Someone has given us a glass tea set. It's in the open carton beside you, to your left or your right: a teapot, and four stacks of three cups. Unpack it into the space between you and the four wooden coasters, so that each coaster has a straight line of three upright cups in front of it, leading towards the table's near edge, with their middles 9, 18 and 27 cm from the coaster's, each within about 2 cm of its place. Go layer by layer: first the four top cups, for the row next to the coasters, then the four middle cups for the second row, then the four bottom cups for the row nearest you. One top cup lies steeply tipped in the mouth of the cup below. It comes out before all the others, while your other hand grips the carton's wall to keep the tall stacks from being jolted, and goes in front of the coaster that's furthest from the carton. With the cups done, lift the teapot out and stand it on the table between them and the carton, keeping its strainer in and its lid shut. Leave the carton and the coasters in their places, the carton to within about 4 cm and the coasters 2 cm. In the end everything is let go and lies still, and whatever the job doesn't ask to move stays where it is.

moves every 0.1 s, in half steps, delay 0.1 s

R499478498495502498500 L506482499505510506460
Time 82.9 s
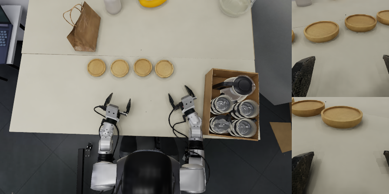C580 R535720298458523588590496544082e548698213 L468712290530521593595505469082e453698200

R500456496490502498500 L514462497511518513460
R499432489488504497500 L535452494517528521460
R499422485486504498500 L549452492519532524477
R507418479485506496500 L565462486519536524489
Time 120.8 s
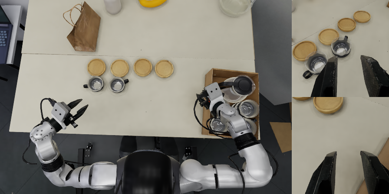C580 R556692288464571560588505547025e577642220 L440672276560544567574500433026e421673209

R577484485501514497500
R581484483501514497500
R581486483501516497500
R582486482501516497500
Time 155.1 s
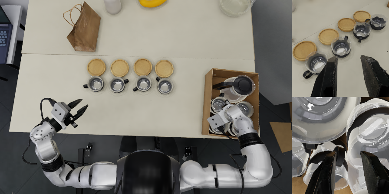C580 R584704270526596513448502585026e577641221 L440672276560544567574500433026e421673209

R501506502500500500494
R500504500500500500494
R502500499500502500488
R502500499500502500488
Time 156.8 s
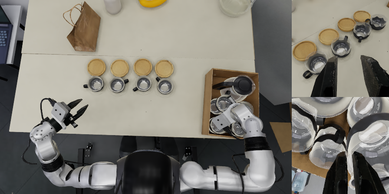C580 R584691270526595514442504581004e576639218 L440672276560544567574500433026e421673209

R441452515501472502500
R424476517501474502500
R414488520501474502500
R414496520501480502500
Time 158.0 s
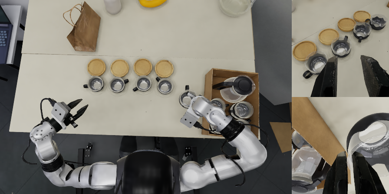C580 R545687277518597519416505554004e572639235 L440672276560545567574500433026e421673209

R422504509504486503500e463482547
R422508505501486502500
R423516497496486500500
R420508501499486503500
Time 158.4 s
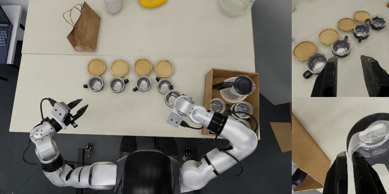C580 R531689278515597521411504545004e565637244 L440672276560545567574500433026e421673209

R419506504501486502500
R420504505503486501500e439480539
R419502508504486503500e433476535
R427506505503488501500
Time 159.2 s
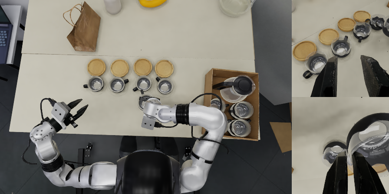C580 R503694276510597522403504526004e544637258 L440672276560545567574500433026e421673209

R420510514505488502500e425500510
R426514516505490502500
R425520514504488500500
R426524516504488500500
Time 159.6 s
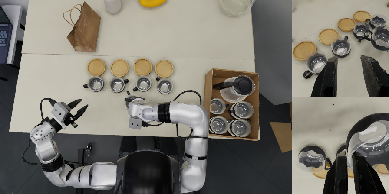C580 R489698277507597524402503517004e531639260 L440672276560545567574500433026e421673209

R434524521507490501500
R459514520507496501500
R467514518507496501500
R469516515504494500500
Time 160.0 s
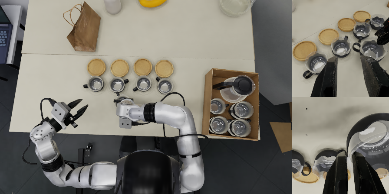C580 R478703278505596526401502512004e521644259 L440672276560545567574500433026e421673209

R468520511504492500500
R477514516504494500500
R486508511
R492506511
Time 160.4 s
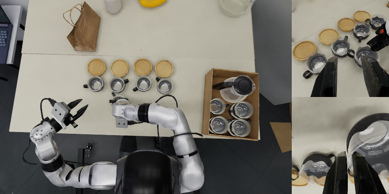C580 R473707279504596527400502507004e516647258 L440672276560545567574500433026e421673209

R493508508
R492512506504496498500
R493510508
R495510507
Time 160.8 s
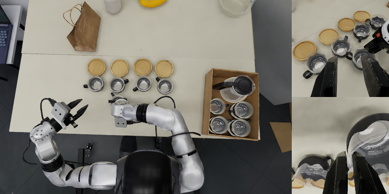C580 R472709279504596527400502506004e514649258 L440672276560545567574500433026e421673209

R495510509504496500500
R496506506
R499500507
R498496505
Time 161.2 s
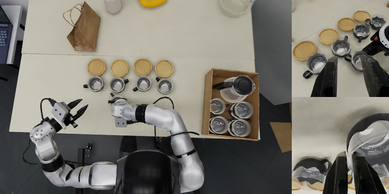C580 R471711280504596528400502505004e513650258 L440672276560545567574500433026e421673209

R498496505
R498496505
R500496504
R500496504
R500496504
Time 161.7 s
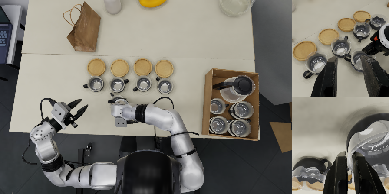C580 R471711280503596528400502505004e513651257 L440672276560545567574500433026e421673209

R499506503
R499516503
R497520504
R496518506
R499512507
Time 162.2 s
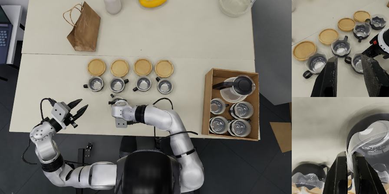C580 R471715279503596527400502504004e513652257 L440672276560545567574500433026e421673209

R500508509
R501502506
R500500504
R501500502501500497523
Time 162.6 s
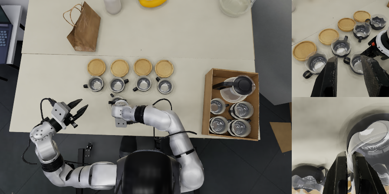C580 R471716280503596528400502505004e512654257 L440672276560545567574500433026e421673209

R501500502501500497523
R501500502502500499515
hold
hold
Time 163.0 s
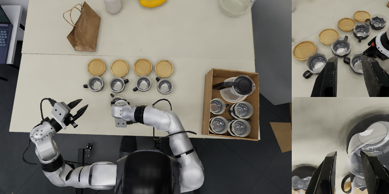C580 R471716280503596528400502505025e512654257 L440672276560545567574500433026e421673209

R502498504
R502496504
R502472504
R502446504502502499500
R516432497500512500500
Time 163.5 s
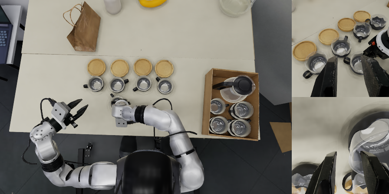C580 R471714281504595530400503505025e513652257 L440672276560545567574500433026e421673209

R531436490496522502500
R553448490496530502500
R561460488496532500500
R568472485496530500500
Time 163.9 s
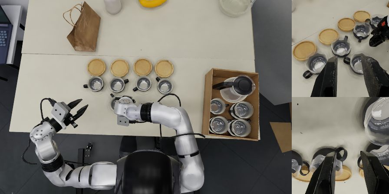C580 R479704281508596528402503519025e520645259 L440672276560545567574500433026e421673209

R571478486497530499500
R574478488498532501500
R571482486498530501500
R575480490498530501500e552468493
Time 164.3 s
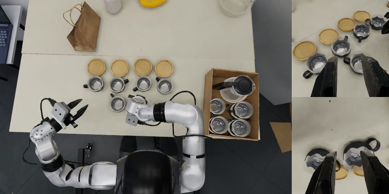C580 R493700280514596524408504539025e530641260 L440672276560545567574500433026e421673209

R573484486498528501500e548468490
R576484487499530498500
R577488485497532499500
R575486486499532498500
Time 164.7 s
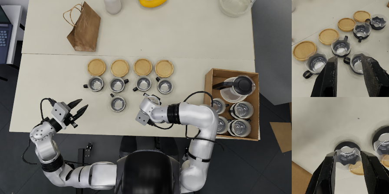C580 R507697279518596520418504556025e540636258 L440672276560545567574500433026e421673209

R579484488499532498500
R575486486499530498500
R574486484499530498500
R574488484499530498500
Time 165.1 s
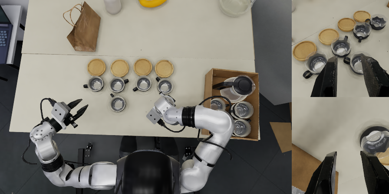C580 R522695277522596516431504573025e551634254 L440672276560545567574500433026e421673209

R576488483499530498500
R576488483500532500500
R574488482499532498500
R574490479499532498500
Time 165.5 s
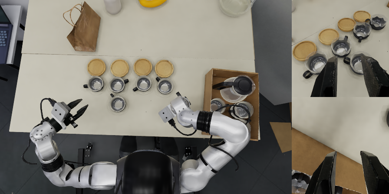C580 R536693275525596511448504585025e560632247 L440672276560545567574500433026e421673209

R574490479501532497500
R577492480501530497500
R575494481501528497500
R577496480501530497500
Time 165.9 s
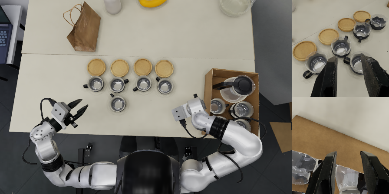C580 R550691271527596505468504595025e568632238 L440672276560545567574500433026e421673209

R575496481501532497500e523498451
R575498481501530497500e518500455
R572500478499530498500
R553506481496520497500
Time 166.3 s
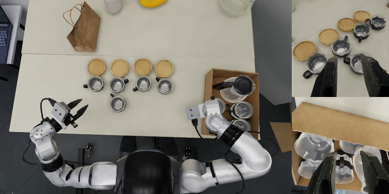C580 R564690268528596501488502599025e572633229 L440672276560545567574500433026e421673209

R541504489498516496500
R539504492501516497500
R539504492501518497500
R532504493501514497500
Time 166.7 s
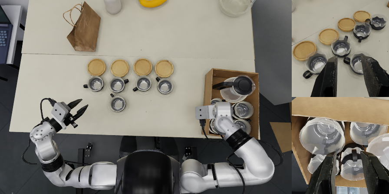C580 R572691265528596497501502600025e574634225 L440672276560545567574500433026e421673209

R524502495499510498500
R518506496499508498500
R514510497499508498500
R513512496499510498500
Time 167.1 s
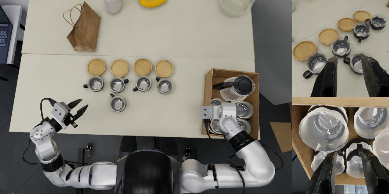C580 R576692264528596495508503600025e575635223 L440672276560545567574500433026e421673209

R513510496499510498500
R512510497499510498500
R511508499500508500500
R506506499
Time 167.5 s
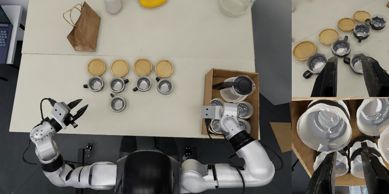C580 R578694263528596493514503599025e575636223 L440672276560545567574500433026e421673209

hold
hold
hold
hold
hold
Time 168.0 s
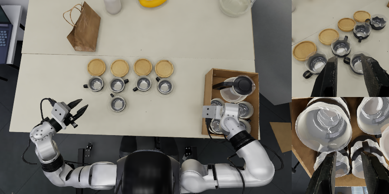C580 R579694263528596493516502599025e575636223 L440672276560545567574500433026e421673209

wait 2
R500516504
R500532509
R499540507
R502540504
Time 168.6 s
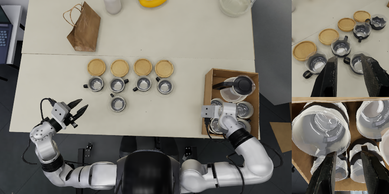C580 R579698263529596493514503599025e575636225 L440672276560545567574500433026e421673209

R502532499
R502526499
R503516501
R502512499
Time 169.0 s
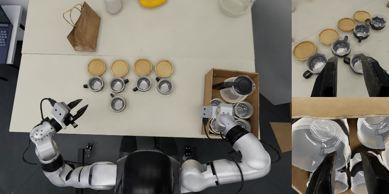C580 R579704264528596493514503599025e574637228 L440672276560545567574500433026e421673209

R502506499502502499494
R502502499499502498494
R500500500499500498488
R501500497500500500488
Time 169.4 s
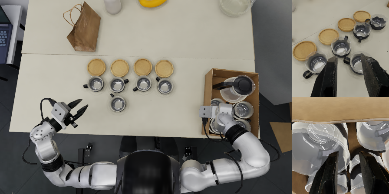C580 R579705264529596494515502599019e574637229 L440672276560545567574500433026e421673209

R503500496500502500490
R501500497500500500493
R499500498500500500495
R499500498500500500495
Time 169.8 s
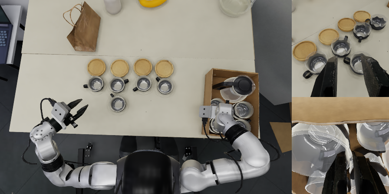C580 R579705264529596493515502599005e574637229 L440672276560545567574500433026e421673209

R499500498500500500495
hold
R499480498500500500504
R500462500
R504440505
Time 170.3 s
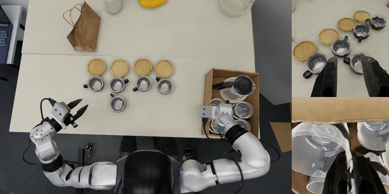C580 R578703264528596493515502599004e574637228 L440672276560545567574500433026e421673209

R506432508496496497500
R502428519496494497500
R501428529497494495500
R477440536500494496500
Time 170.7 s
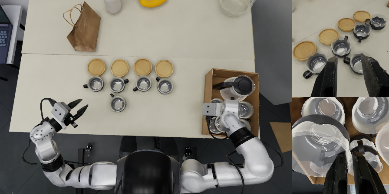C580 R579692266529596492514504599004e574634226 L440672276560545567574500433026e421673209

R459452540500494496500
R441470535
R433478531501500502500
R428488526
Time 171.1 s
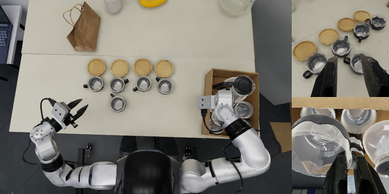C580 R571685272532594492509505599004e570631233 L440672276560545567574500433026e421673209

R425496523502500504500e456472546
R425506523e449476547
R429510519499500503500
R435518516
